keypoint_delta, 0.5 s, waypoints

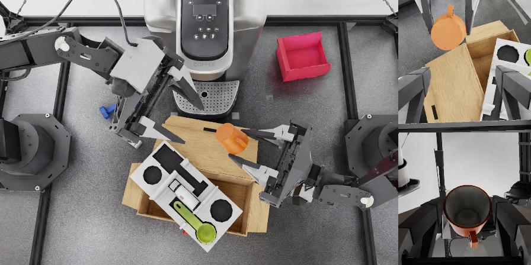R 64 549 129, -89 18 43, -43 0 -90, 45. L -28 487 155, 74 56 -37, -45 1 -89, 61. Camera 815, -2 96 27, 100 2 0

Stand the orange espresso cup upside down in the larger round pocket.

R500500500495500489505500510 L519512504506488495506491505
